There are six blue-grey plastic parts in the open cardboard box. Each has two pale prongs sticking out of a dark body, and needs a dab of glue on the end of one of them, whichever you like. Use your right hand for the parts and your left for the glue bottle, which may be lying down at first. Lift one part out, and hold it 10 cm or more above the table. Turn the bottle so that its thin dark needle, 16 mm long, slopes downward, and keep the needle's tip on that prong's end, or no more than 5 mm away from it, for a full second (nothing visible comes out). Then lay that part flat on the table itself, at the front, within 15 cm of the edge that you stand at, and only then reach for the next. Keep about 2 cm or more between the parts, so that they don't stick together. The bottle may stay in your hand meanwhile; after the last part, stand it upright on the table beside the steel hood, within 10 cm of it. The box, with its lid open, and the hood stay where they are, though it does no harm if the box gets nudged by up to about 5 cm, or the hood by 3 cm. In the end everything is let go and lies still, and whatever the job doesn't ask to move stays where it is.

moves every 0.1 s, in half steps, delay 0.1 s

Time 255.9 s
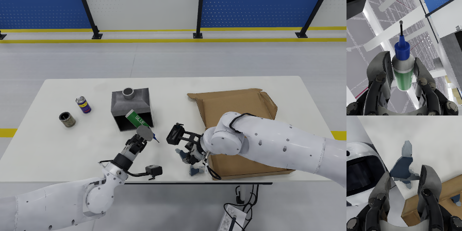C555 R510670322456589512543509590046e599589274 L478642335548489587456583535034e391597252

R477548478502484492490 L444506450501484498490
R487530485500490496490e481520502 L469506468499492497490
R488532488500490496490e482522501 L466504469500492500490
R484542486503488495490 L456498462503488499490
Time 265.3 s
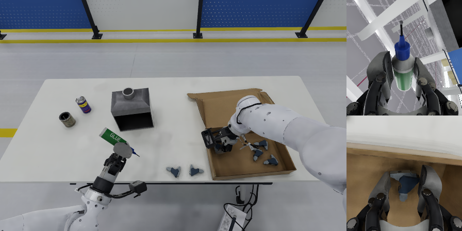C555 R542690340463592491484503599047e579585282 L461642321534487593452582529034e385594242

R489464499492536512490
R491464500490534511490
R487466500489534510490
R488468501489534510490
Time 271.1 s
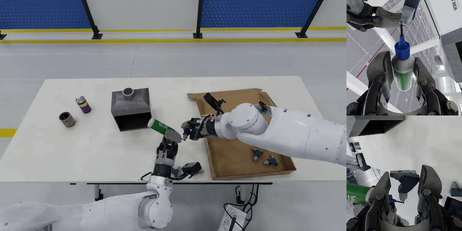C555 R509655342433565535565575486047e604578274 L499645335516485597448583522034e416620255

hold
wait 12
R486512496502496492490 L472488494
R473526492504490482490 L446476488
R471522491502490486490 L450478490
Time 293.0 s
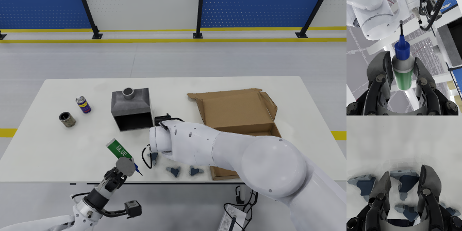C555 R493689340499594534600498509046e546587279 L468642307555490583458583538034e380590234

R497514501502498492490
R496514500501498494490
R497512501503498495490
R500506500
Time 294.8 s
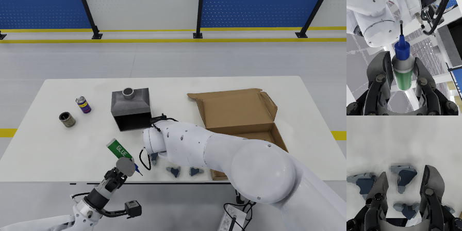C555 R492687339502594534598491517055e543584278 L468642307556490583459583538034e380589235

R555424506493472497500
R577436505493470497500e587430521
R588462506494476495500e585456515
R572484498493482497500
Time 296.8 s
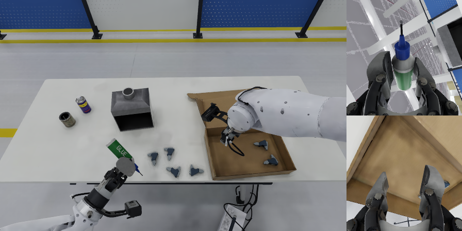C555 R552672342496598517571491569055e588561280 L468642307556490583459583538034e380589235

R576498507496486498500
R551498504497492496500
R550498506499492497500
R563498503496486498500
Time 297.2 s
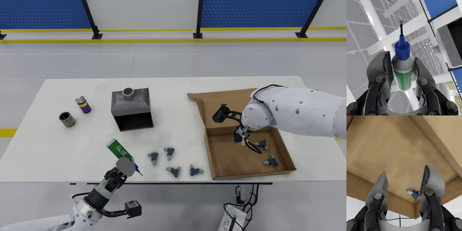C555 R563672342496599514565492576055e593561278 L468642307556490583459583538034e380589235

R583498506496488498500
R552498507499494497500e525510489
R550500506499492497500e524514491
R556502504496486500500
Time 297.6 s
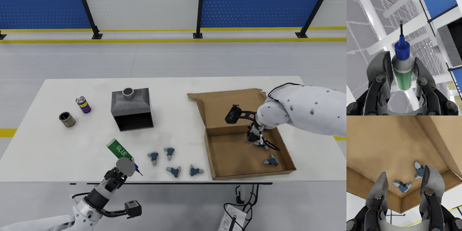C555 R575672343497599511558493581055e598562276 L468642307556490583459583538034e380589235

R576502507496486498500
R553502505499492497500
R549514503496488498500
R552524502493480497500
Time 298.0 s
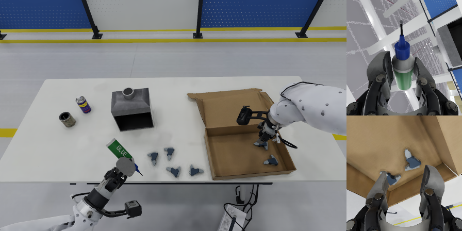C555 R586673343496600508549495587055e601564275 L468642307556490583459583538034e380589235

R561528502494482495500
R539520502496488498500
R523522502496490498500
R513526501497488496500
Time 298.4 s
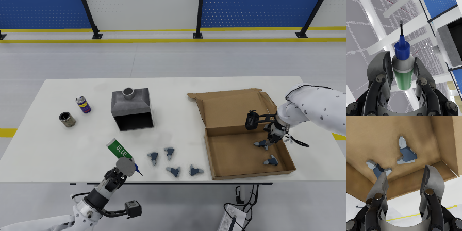C555 R595677344497600503538498592055e600570276 L468642307556490583459583538034e380589235

R509528500497490496500
R509524500498492499500
R508518502498492499500
R506516501498494499500
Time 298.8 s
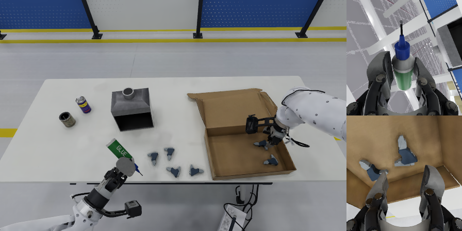C555 R597682344499600501531499595055e597574277 L468642307556490583459583538034e380589235

R505514503498494499500
R506514501
R506514501498496499500
R504510500
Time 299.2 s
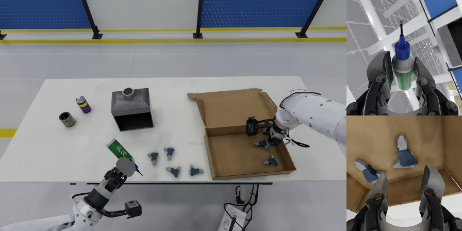C555 R598685344499600500528500596055e596577278 L468642307556490583459583538034e380589235

R502504501
hold
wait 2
R502506501
R502512501
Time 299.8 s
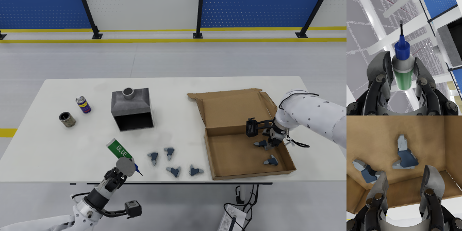C555 R598686344499600500527501596055e595579278 L468642307556490583459583538034e380589235

R500516500
R499516502
R499512502
R500512500
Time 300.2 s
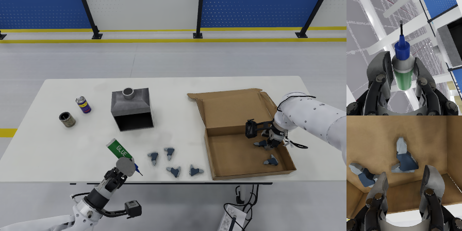C555 R599689344499600500527501596055e594582278 L468642307556490583459583538034e380589235

R500514500
R500516500
R499516502
R499514502
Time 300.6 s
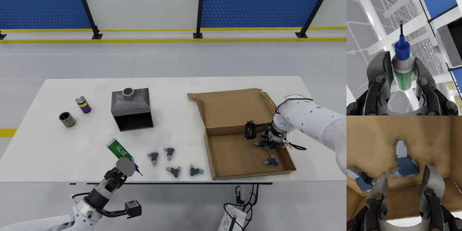C555 R599691344499600499527501596055e592585278 L468642307556490583459583538034e380589235

R497508501
hold
hold
hold
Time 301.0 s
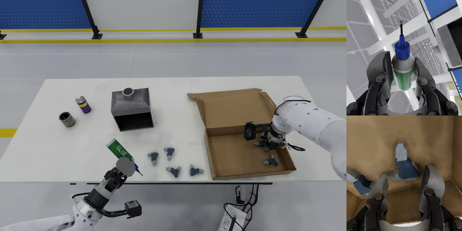C555 R599693344499600499527501596055e591586278 L468642307556490583459583538034e380589235

R499498502502498501460
R500498500502498501460
R501500498500500500460
R503500499501500498460
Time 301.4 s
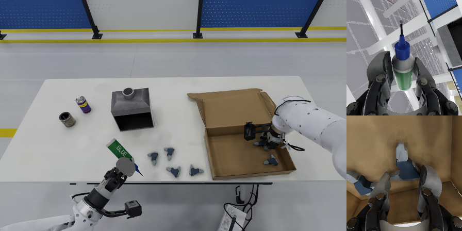C555 R598693344499600500526500597047e592586278 L468642307556490583459583538034e380589235

R502500501501500498460
hold
hold
hold
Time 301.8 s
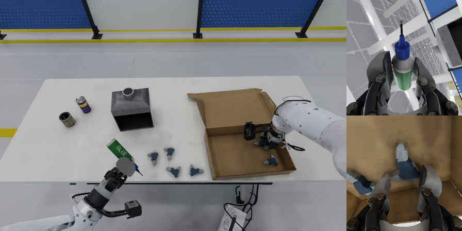C555 R598693344499600500526500597047e592585278 L468642307556490583459583538034e380589235

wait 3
R495476497499502502490
R486452496500504504490
R470434497502506510490
R459434494501506512490
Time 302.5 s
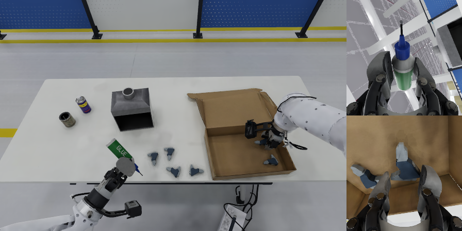C555 R597687343498600500529500596047e595580278 L468642307556490583459583538034e380589235

R465452495500504509490
R457460493502504510490
R445462490501508512490
R439460489501506512490
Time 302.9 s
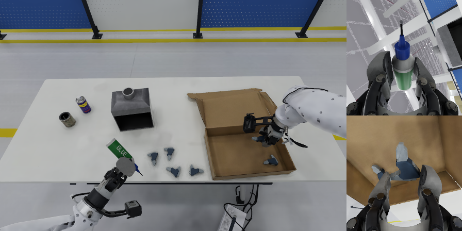C555 R590678342491600501533502594047e600570276 L468642307556490583459583538034e380589235

R434468489503506512490 Le503494512
R429476487503508512490 Le502492514
R425480485502508514490
R451488491500504509490e510498493
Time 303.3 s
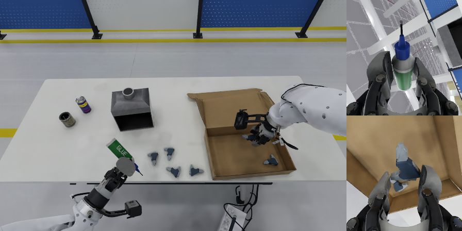C555 R577672339483598504539503592047e602564274 L468642307556490583459583538034e380589236

R453488491500506509490e511502494 L508498512
R436486490501508512490 L514496526500502500490
R421484485502508514490 L520494533
R449488492502504510490 L511492525
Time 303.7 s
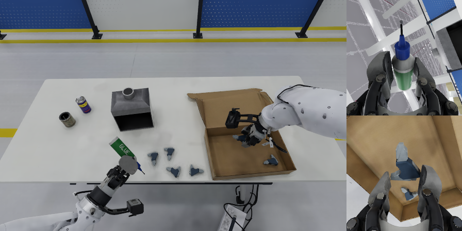C555 R566670337476597506544505590047e604563273 L469643309556491582459583537034e381589238

R450488490500504509490 L513492528502504501490
R438486491501508512490 L520492538
R422482488502508514490 L525486547503504499490
R449488492502504510490e505508498 L517490530
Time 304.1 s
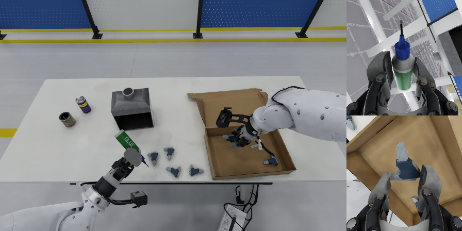C555 R555668335470595508548508587047e604562273 L473642315558492581460583537034e383590242

R447488491500504509490e505510498 L513492533502504501490e514492531
R437488488501510512490 L520492542e518492537
R421484485502508514490 L527494546501506503490
R448488489500504509490 L518498528
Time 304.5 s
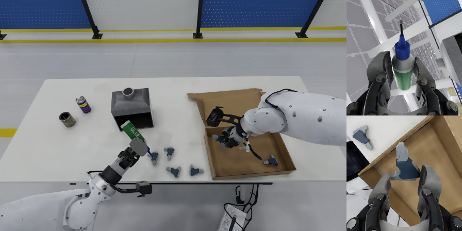C555 R544665333464593511552510585047e604563273 L477641322560492579461584539034e386590247

R448488489500504509490 L515492534502504501490
R437488488501508512490 L522490543
R420484483502508514490 L525486551502504501490
R448490489502504510490e499514502 L516490532
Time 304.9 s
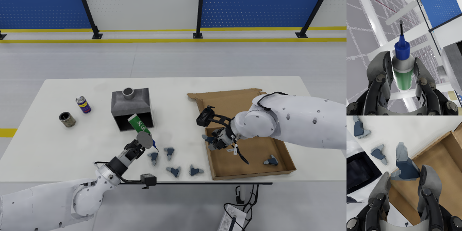C555 R532663331458590514556514582047e603564274 L481641329563493578462584539034e389591252

R448490489502504510490e499518502 L515490534504504502490
R437488488501508512490 L523492541502506501490
R420482483500508515490 L526486554
R446488488500504509490 L514488535
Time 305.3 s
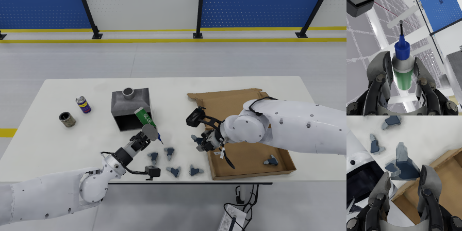C555 R521661329453586517559517579047e602566274 L485641336565493575463584540034e393591256

R480494495 L521488541502504501490
R496498500 L531490556500508500490
R496498500 L523484550
R496498500 L528494535504502502490
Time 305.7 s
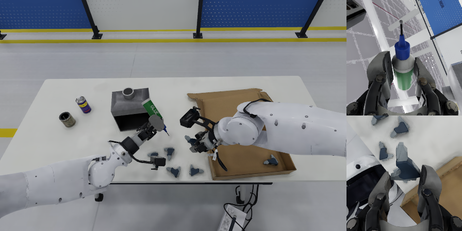C555 R517660328451585518560518578047e601566275 L490640344568493573465584541034e398592262

R497498501 L538504527
L542502524502504501490
L531508510
L522508499
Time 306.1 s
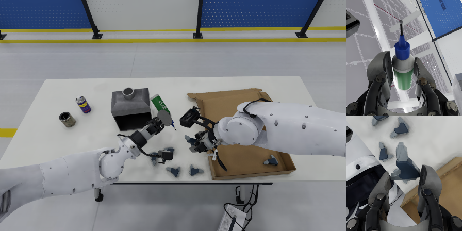C555 R517660328451585518560518578047e601566275 L497641348569493572465584542034e404594266

L521508492
L517506497
L514504498
L512504497
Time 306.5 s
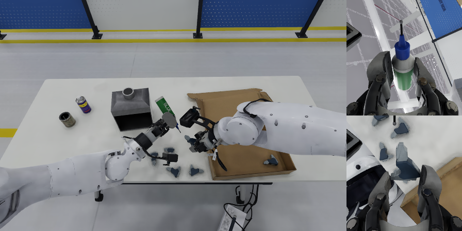C555 R517660328451585518560518578047e601566275 L501643347570493572465584542034e406596267

L512502497
L512502497
L510502498
L506500501e501506498
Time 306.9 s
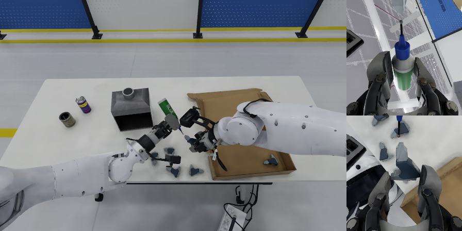C555 R517660328451585518560518578047e601566275 L503645346569493572465584542034e407597267

L503498504
L498494504
L497494505
L498496504
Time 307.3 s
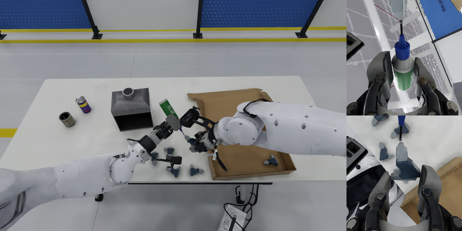C555 R517660328451585518560518578047e601566275 L504645346569493572465584542034e407598267

L501494503
L501496503
hold
hold
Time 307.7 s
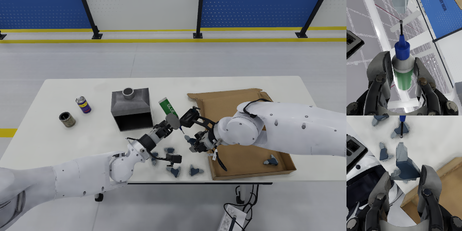C555 R517660328451585518560518578047e601566275 L504644346569493572465584542034e407598267

hold
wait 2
L501504498
L500506496
L503506495
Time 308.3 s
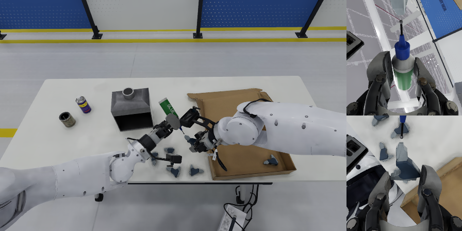C555 R517660328451585518560518578047e601566275 L504644346569493572465583543034e408598267

L503508495
L503506495
L502504496
L501504498
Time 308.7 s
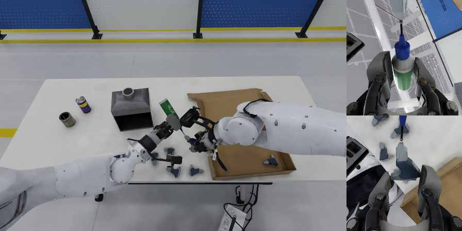C555 R517660328451585518560518578047e601566275 L504645346569493572465583543034e408598267

L501504498
L502504496
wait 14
R496518503495506491490 L477484516501490498490
R494536504491514482490 L456470533503480499490
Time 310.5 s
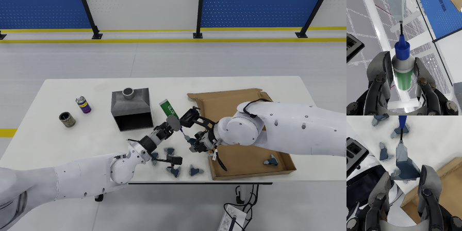C555 R517661328452586518561518577047e600567276 L504645346569493572464583542034e408598267

R493530501492510485490 L459470532503482499490
R496530503491510487490 L454476514504484497490
R499538506489516482490 L437488497504480497490
R495538502491514482490 L433494493504480497490
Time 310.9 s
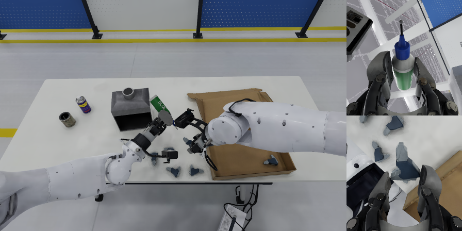C555 R516667329463592515569516571047e593568279 L494642349559492581459583538034e404597265

R494536504491514482490 L438498487504480497490
R497540505489516482490 L432502484503478499490
R497538505489514482490 L437504484503480499490e471510467
R500544504489514482490 L435502483503482499490e472510465
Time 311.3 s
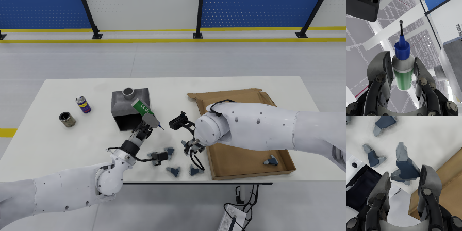C555 R514674329477597511578512562047e582572282 L481642347546489588455583534034e398597259

R499548506490514480490e445544505 L434500485502480496490
R498546504491514482490e448546502 L439498489504482497490
R495528502493510490490 L463496494504488497490
R499526502494508493490 L482496501
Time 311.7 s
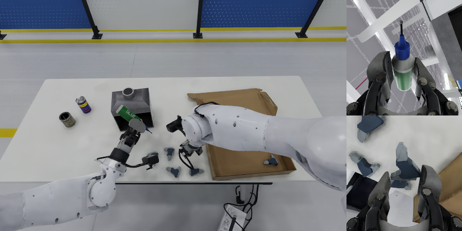C555 R513683330489599506584506554047e571580283 L469643344535487593452583529034e394598254

R501530503495508491490 L496494503
R502532501495508491490 L498492504
R500526500496506494490 L498492504
R504520502496504494490 L497492505
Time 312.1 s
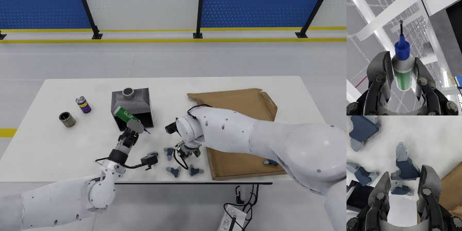C555 R513688330494600504586503550047e565584283 L468644343534487593452583529034e394598254

R503518499496504494490 L496494505
R502516501498504495490 L496496503
R502516501498504495490 L496498503
R502516501496504494490
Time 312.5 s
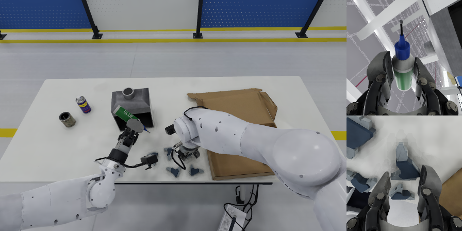C555 R513691330498600502588501548047e560587282 L468643344533487593452583529034e394598254

R501512498
R503506499
hold
hold
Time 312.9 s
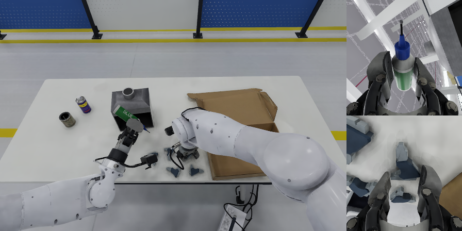C555 R513693330500600501588500547047e557589281 L468643344533487593452583529034e394598254

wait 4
R500500500500500500514
R500500500500500500510
R500500500500500500508
hold
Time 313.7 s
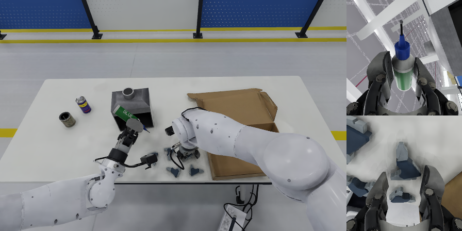C555 R513693330500600501588500547055e558589281 L468643344533487593452583529034e394598254

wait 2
R500474500503508499500
R502450501504518500500
R507428503506524501500
R515422500507528499500
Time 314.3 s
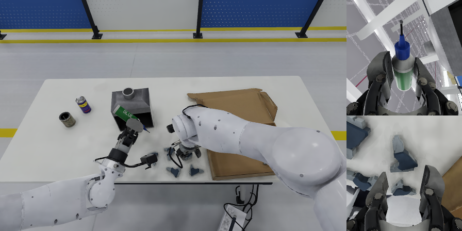C555 R514687330501600502592498538055e562585282 L468643344533487593452583529034e394598254

R530430501509532500500
R544438501509534500500
R559458497508532497500
R562472496509528500500
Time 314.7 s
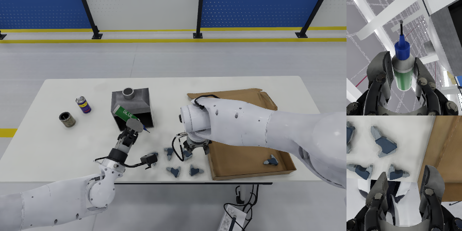C555 R522675330504600507599495514055e573576283 L468643344533487593452583529034e394598254

R546486495506520501500e554498492
R547492498504520500500
R554494497505522498500
R563498496505522498500
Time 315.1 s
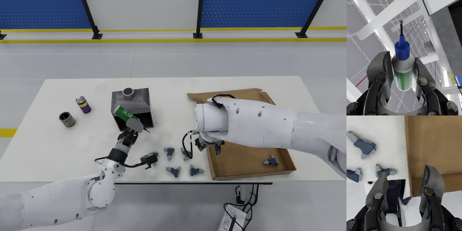C555 R534672330507599511600493497055e585575282 L468643344533487593452583529034e394598254

R560498495506522501500
R564500495506526501500
R568498501506522496500
R572498502507522494500
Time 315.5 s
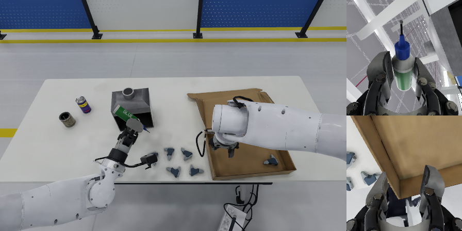C555 R546672329509599513597494479055e594572279 L468643344533487593452583529034e394598254

R573498499506526496500
R569498499506522496500
R569498499506522496500
R570498497506524496500e527478484
